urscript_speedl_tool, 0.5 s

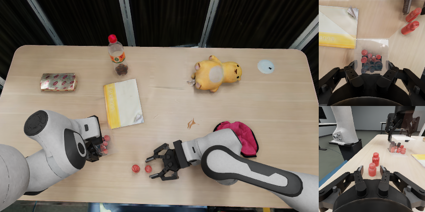R -39 873 103, -89 37 -26, -28 1 96, 50. L -246 842 189, 19 98 6, 28 0 -96, 80. Camera 904, -1 93 38, 100 1 0

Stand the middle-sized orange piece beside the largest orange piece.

speedl(in_tool([0.001, 0.000, 0.001, 0.00, -0.01, 0.00]), a=5) # right
rq_move(106) # right
speedl(in_tool([0.000, 0.000, 0.000, 0.00, 0.00, 0.00]), a=5) # left
rq_move(135) # left
